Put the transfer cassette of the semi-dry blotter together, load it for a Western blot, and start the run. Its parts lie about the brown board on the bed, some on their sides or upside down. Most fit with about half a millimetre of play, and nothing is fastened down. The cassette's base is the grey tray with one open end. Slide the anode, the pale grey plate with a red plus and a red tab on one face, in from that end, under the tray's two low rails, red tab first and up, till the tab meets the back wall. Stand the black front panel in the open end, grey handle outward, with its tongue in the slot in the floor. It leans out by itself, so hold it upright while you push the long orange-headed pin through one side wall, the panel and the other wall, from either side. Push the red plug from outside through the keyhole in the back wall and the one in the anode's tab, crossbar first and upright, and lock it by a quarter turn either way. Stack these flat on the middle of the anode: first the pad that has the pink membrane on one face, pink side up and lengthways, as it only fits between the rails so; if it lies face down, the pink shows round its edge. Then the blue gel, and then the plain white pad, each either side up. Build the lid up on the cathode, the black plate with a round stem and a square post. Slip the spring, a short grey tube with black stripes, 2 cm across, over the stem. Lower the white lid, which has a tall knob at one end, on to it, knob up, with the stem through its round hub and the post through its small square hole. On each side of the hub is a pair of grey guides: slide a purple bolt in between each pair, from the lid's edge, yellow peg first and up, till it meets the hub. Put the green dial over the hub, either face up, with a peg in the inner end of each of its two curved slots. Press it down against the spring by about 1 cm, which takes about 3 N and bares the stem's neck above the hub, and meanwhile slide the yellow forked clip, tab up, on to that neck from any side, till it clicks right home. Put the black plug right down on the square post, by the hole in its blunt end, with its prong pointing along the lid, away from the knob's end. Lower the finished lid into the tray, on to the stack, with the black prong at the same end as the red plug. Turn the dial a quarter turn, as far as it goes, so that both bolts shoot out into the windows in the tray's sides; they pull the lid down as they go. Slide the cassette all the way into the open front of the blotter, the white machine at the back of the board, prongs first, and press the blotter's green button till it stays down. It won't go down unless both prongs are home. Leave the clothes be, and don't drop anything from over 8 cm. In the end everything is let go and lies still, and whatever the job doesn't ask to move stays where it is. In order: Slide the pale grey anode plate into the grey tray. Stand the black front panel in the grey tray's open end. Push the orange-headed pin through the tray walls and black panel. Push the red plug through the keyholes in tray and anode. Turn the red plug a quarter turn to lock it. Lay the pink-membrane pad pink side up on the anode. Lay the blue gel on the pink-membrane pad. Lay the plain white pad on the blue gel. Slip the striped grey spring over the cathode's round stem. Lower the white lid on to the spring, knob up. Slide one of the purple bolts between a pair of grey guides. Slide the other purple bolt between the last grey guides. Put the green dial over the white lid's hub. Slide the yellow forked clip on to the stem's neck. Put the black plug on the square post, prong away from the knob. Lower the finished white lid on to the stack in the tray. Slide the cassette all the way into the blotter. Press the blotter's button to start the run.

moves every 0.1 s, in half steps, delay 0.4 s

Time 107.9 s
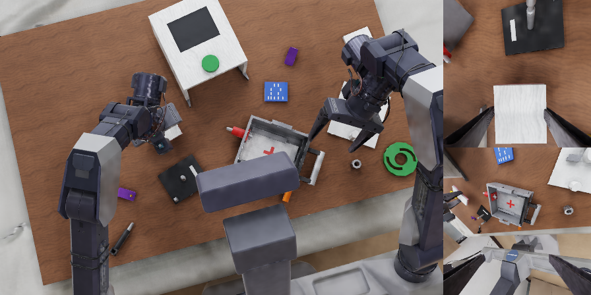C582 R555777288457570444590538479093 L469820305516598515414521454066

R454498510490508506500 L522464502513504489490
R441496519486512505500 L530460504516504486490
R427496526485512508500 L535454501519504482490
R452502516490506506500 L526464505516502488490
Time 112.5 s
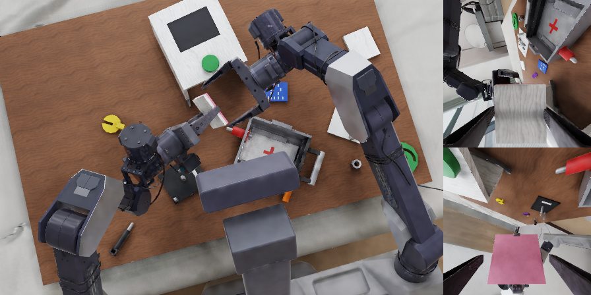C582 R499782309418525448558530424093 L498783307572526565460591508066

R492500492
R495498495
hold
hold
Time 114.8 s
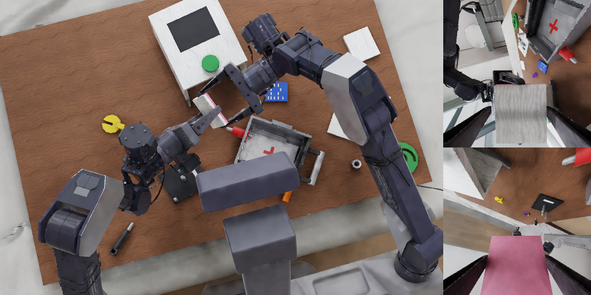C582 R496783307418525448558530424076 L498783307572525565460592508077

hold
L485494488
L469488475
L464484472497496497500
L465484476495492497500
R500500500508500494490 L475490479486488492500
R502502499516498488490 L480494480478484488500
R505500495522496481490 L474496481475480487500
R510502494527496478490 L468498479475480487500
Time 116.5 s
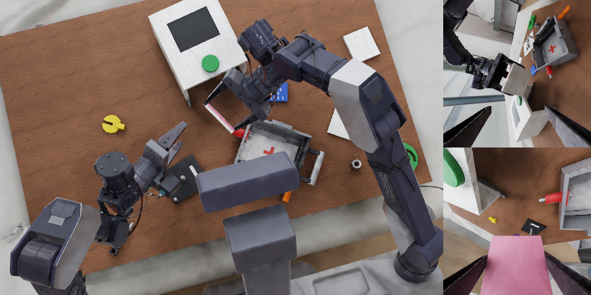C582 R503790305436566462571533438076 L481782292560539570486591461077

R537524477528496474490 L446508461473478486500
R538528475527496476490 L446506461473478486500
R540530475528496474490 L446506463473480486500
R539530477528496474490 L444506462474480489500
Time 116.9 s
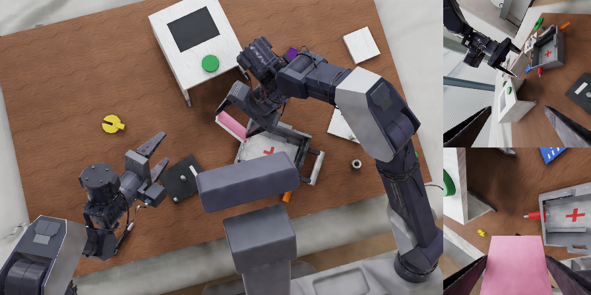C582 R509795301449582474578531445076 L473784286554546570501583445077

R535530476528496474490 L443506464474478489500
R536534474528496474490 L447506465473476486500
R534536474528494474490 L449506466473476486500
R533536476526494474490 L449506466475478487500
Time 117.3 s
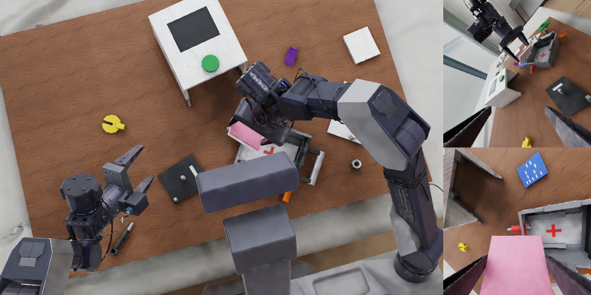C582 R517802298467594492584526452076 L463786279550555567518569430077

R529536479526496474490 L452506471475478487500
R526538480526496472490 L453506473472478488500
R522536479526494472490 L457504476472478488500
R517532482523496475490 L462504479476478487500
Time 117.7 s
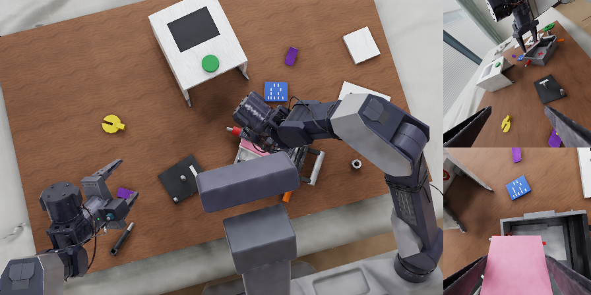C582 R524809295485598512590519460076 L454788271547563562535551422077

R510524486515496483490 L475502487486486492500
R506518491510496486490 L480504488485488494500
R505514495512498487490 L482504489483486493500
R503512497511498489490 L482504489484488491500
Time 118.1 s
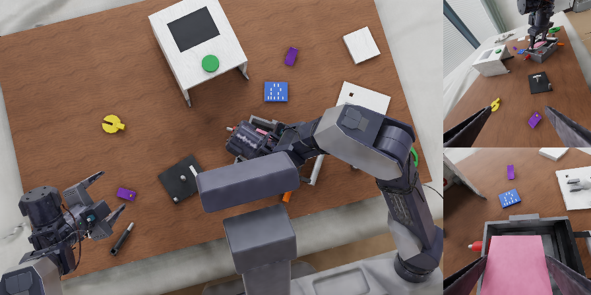C582 R530815292505594534593508464076 L445790265545571555553529420077

R502512494506498491490 L488504493489492493500
R502510499506500491490 L488504493485488494500
R500508500509500490490 L489506489480486490500
R499508498506498491490 L488504493484488491500
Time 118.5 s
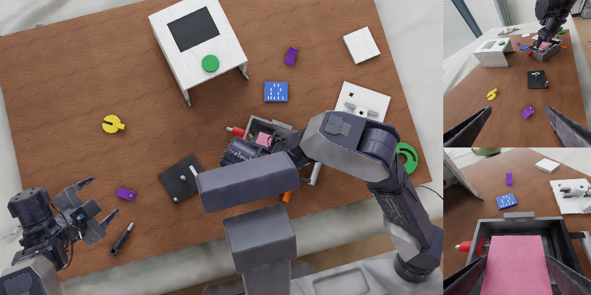C582 R531817291511591541594504466076 L442790263544574551560519422077

R499508498 L489506495484488491500
L491504494482486491500
L495504497483488493500
L497504497487492494500
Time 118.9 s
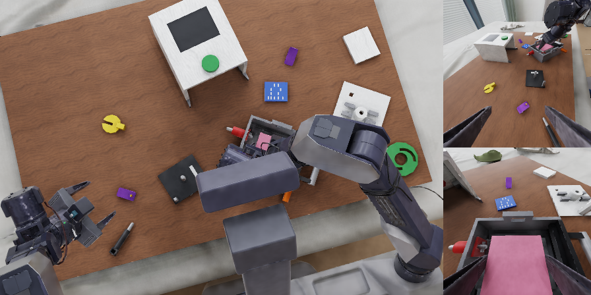C582 R532819291516587546594500466076 L440790262544576547566508425077

L498502499493496496500
hold
hold
hold
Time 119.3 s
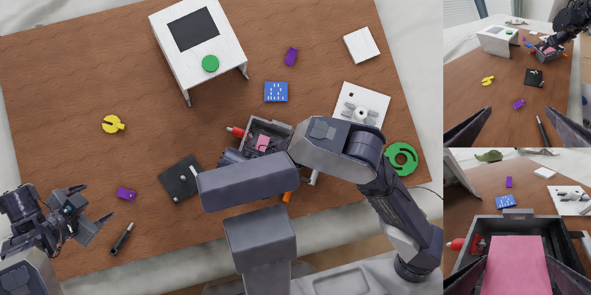C582 R532819291517587546594499467076 L439791261545578542572496431077

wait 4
R504502499
R508506500502502501490
R508514500
R508520500
R505520497
R505520497
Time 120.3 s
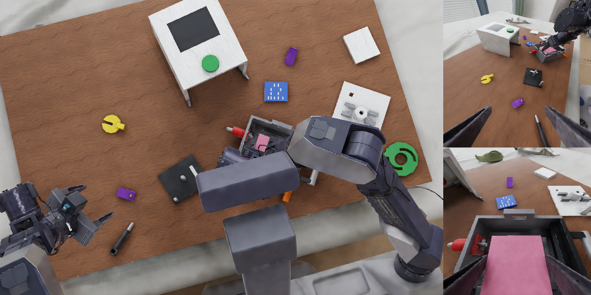C582 R531819291517587547594500467076 L439791261545579541573493432077

R503518497
R505518497
R503516497
R504512499
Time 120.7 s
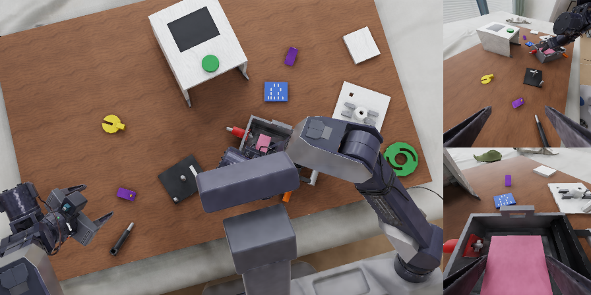C582 R532822291517586547594501466076 L439791261545579541573493432077

R504506499
R504502499
hold
hold
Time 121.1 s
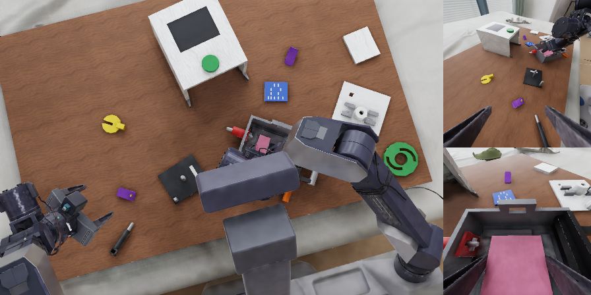C582 R532825291517586548594500466076 L439791261545579541573493432077

hold
hold
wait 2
R498500499500500500517
R498500499500500500517
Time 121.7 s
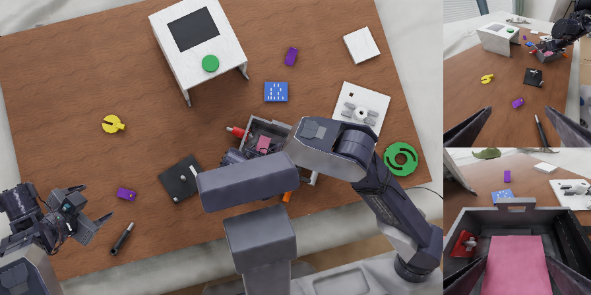C582 R532826291517586547594500466076 L439791261545579541573493432077

R498500499500500500514
hold
R496480493
R493462486
R486448484
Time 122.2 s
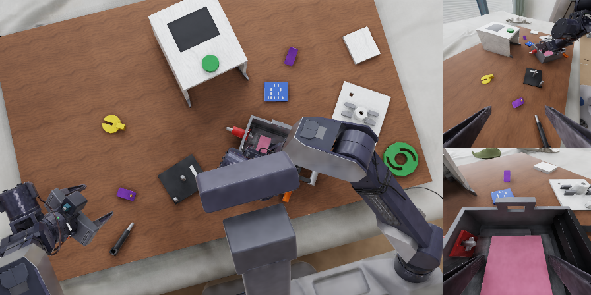C582 R532826291517586547594500466091 L439791261545579541573493432077

R486446484
R490442499490492506482
R494440515480486507482
R499444549481490509490
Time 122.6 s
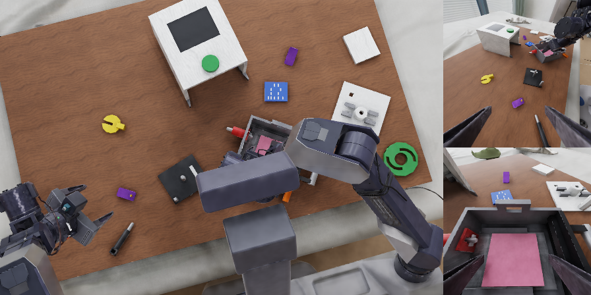C582 R533822289519587546594498466091 L439791261545579541573493432077

R504456571483492508500
R509470573484494506500
R511482573484494504500
R510492577486494505500
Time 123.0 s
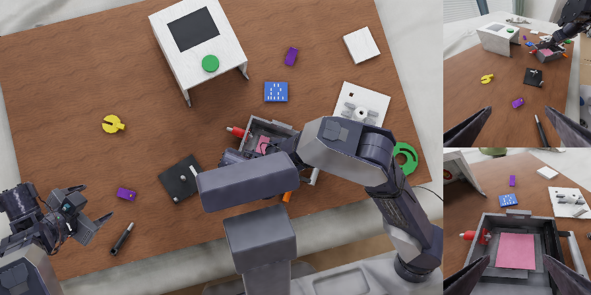C582 R531812288514591539596497474074 L439791261545579541573493432077

R512498578487496503500
R515506576485494502500
R513516576485492502500
R513522574485494500500
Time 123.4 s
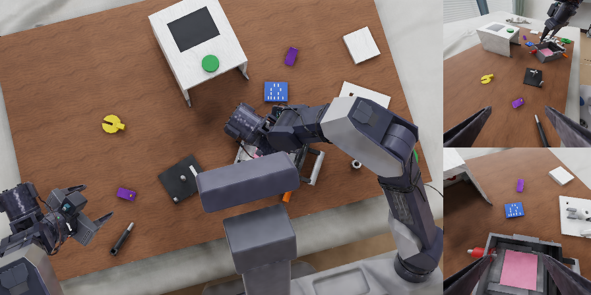C582 R532808303507596526598498483074 L439791261545579541573493432077

R510516546492498500500
R507524535492498500500
R504528530487492501500
R509530538487494501500
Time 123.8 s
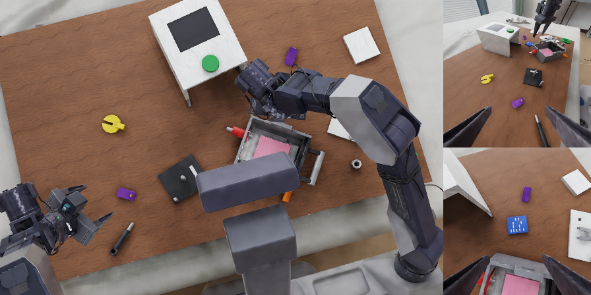C582 R534808316503598517599498489074 L439791261545579541573493432077

R509528529489496501500
R506522524492498500500
R503514513
R502516509496498501500
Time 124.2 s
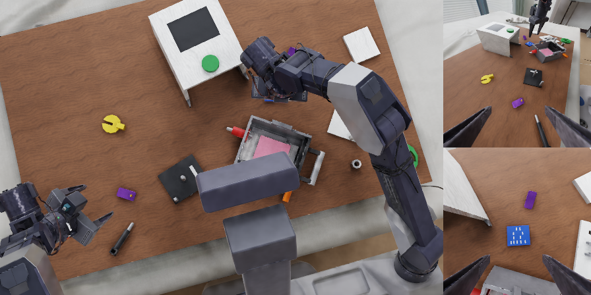C582 R535812324502599510600499493074 L439791261545579541573493432077

R501516504494496500500
R505518505494498498500
R501518504494498500500
R501518504494496500500
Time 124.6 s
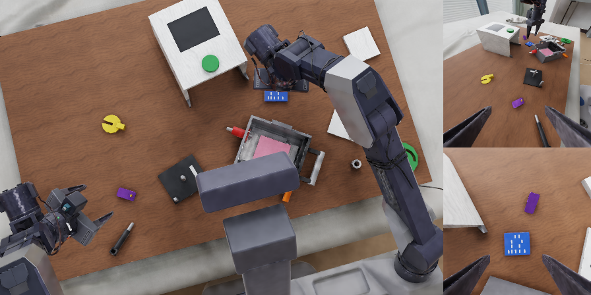C582 R535815327501600506600499495074 L439791261545579541573493432077

R503516505
R501510502
R500504500
hold
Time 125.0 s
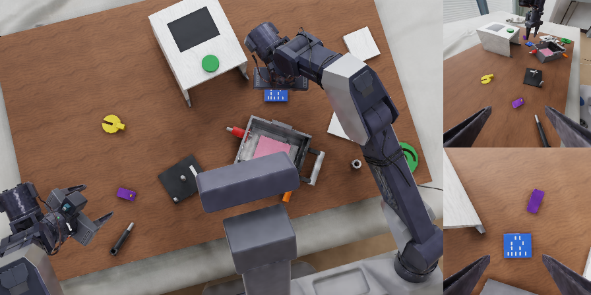C582 R536818328500600502600500497074 L439791261545579541573493432077

hold
R499516502
R500528500
R502532499
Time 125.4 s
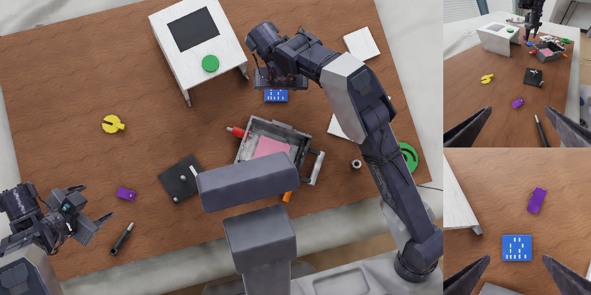C582 R536819329501600501600499498074 L439791261545579541573493432077

R505528495
R502522499
R502520499
R502520499
R502516499
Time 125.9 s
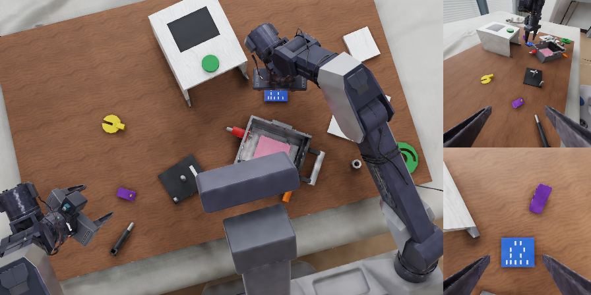C582 R536823329500600501600500498074 L439791261545579541573493432077

R502516499
R502516499
R502512499
R503506497
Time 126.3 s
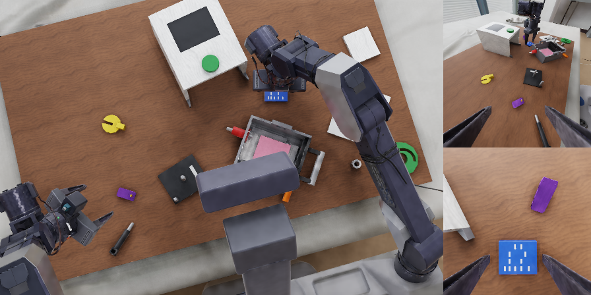C582 R536827329500600501600500498074 L439791261545579541573493432077

hold
hold
hold
R500502500498500499460
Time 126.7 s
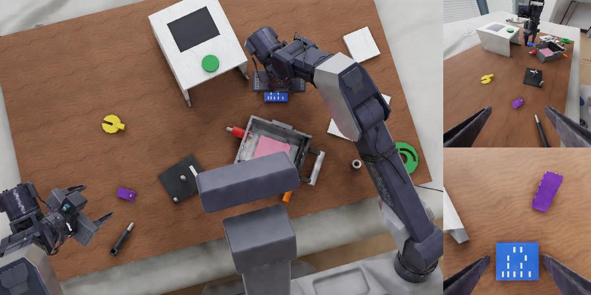C582 R536829329501600501600500498074 L439791261545579541573493432077

R500502500498500499460
R500502500500500500460
R502500501500500500460
R502500501500500500460
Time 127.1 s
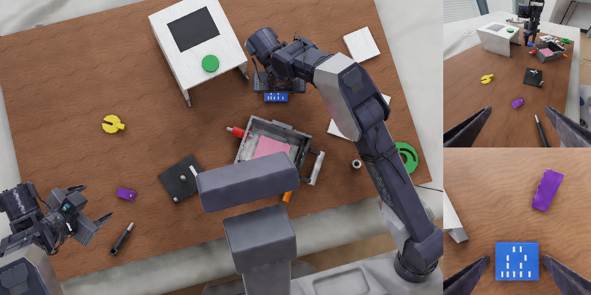C582 R536829329501600500600499498067 L439791261545579541573493432077

R502500501500500500460
hold
hold
hold
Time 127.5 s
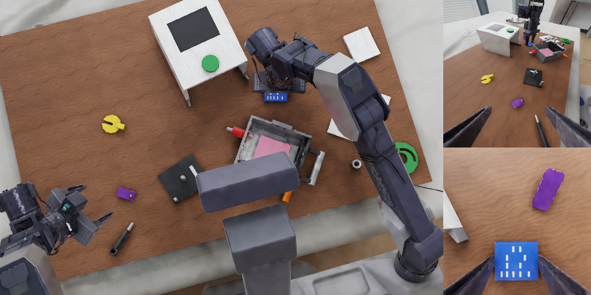C582 R536829329501600500600499498055 L439791261545579541573493432077

hold
R498478499
R498456499
R494428492501506502490
R490408485503512503490
R486404459503514503490
R486408436503514503490
R487432426501510502490
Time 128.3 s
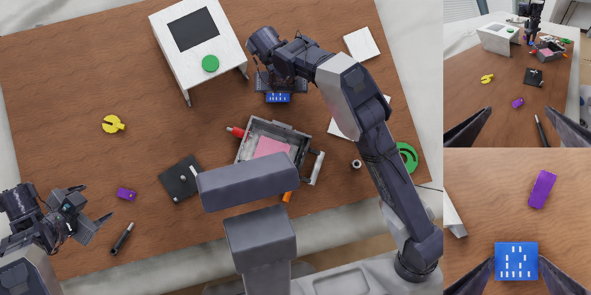C582 R537824328501600498600499496055 L439791261545579541573493432077

R486450428501508502490
R489464433501510502490
R488482428501510502490
R489494427501510502490
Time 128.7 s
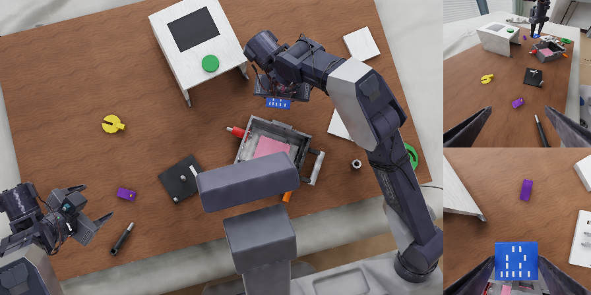C582 R536810319501600499599499487055 L439791261545579541573493432077

R489500425499508502490
R489516439500508500490
R492528454502508501490
R495532465500506500490
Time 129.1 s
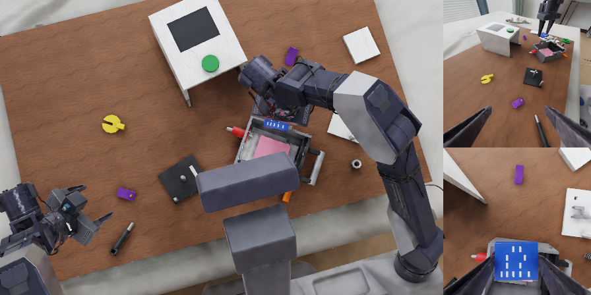C582 R534806306501600500598499478055 L439791261545579541573493432077

R498528470498504499490
R496522478
R496520484500504500490
R498518491
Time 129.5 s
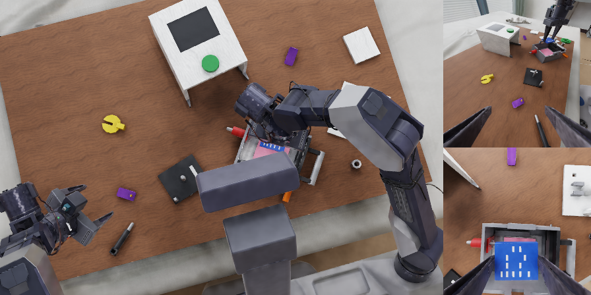C582 R532809295500600500596500471055 L439791261545579541573493432077

R500516494
R499516496500502500490
R499516496
R499516496498504499490
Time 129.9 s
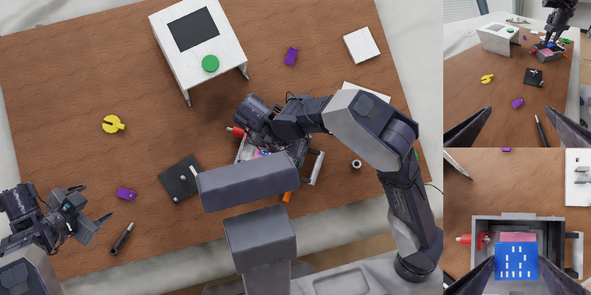C582 R532814292500600500595500468055 L439791261545579541573493432077

R499512498
R498508499
R496502499
hold
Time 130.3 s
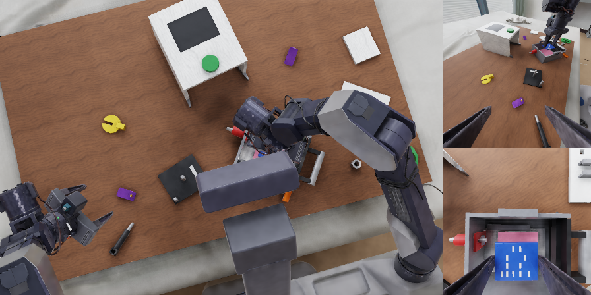C582 R532816291500600500595500467055 L439791261545579541573493432077

hold
R496502499
R497506497
R497514497
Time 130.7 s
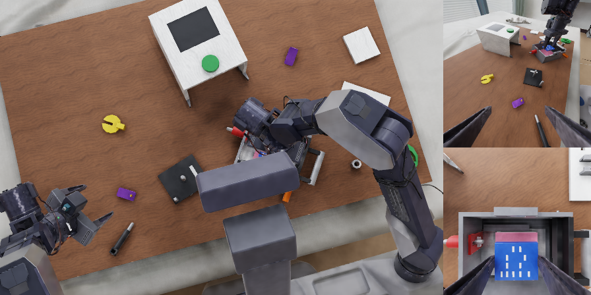C582 R532818291501600499594499466055 L439791261545579541573493432077

R499518498
R502520499
R502518499
R502516499
R502516499
R502516499
